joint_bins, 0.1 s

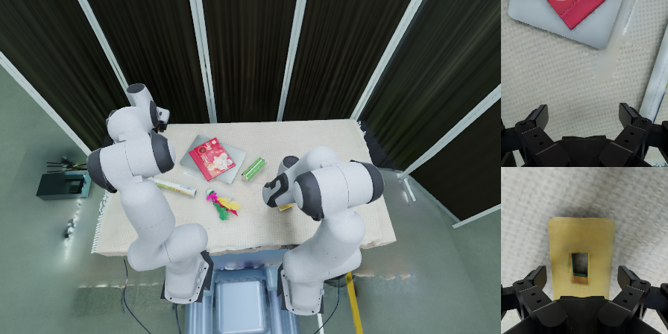R joints 17 6 0 -162 0 168 122, 353 -147 31, 1 0 -100, -48 88 0, 85. L joints 23 16 -1 -117 0 133 66, 546 473 162, 0 0 -100, -100 -1 0, 85. Camera -190 -17 1230, 50 2 -87, 8 -100 2

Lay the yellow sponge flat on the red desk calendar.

128 128 128 128 128 128 128 254 128 128 128 128 128 128 128 255
